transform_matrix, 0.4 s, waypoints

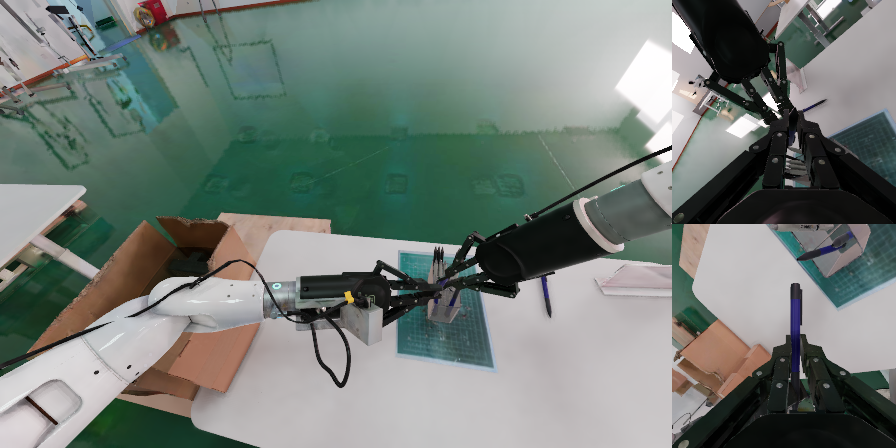R 486 -69 242, 3 54 -84, -63 -64 -44, 9. L 445 -41 267, 34 -92 -20, -67 -9 -73, 9. Camera 215 21 707, 61 26 -75, 25 -96 -12
right matrix: 0.774 -0.632 0.034 0.486 -0.545 -0.638 0.544 -0.069 -0.322 -0.440 -0.838 0.242; gripper: 0.009
left matrix: -0.657 -0.673 0.340 0.445 -0.388 -0.085 -0.918 -0.041 0.647 -0.735 -0.205 0.267; gripper: 0.009

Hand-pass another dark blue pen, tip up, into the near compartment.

right matrix: 0.778 -0.628 0.039 0.487 -0.543 -0.639 0.544 -0.073 -0.316 -0.444 -0.838 0.247; gripper: 0.025
left matrix: -0.657 -0.673 0.340 0.446 -0.388 -0.086 -0.918 -0.041 0.647 -0.735 -0.205 0.268; gripper: 0.000
